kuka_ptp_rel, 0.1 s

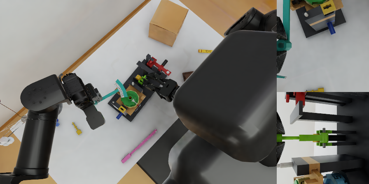R joints -28 -39 110 -104 137 27 76, 290 -76 184, 87 12 -47, -14 99 0, 14. L joints -53 45 -68 -97 -39 -56 -79, 358 167 238, 0 0 -100, 25 97 0, 20. Camera 140 119 1049, 14 -14 -98, -70 -71 0

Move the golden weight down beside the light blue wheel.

R: PTP_REL {A1 0.61, A2 0.40, A3 0.06, A4 0.77, A5 1.19, A6 0.38, A7 0.70}
R: GRIP(0.0)
L: GRIP(0.8)
